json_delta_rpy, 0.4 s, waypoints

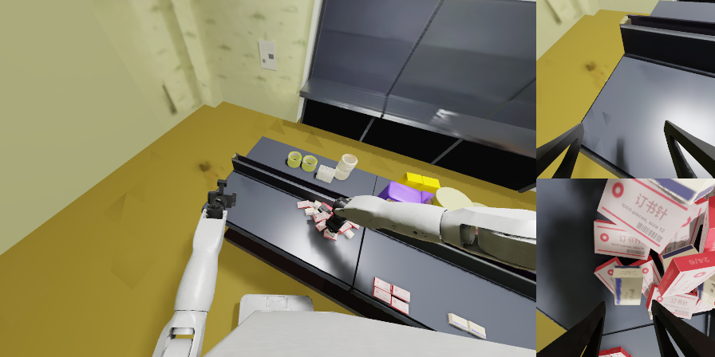R 472 -280 75, -9 -10 -99, 67 -74 1, 50. L 605 295 177, 79 7 -61, -2 -99 -14, 89. Base. Camera 158 60 955, 58 1 -82, 2 -100 0

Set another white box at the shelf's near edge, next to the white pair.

{"right": {"position": {"x": 9.8, "y": 3.5, "z": -12.7}, "rotation": {"roll": 0.5, "pitch": -1.3, "yaw": 0.2}, "grip": 0.55}}
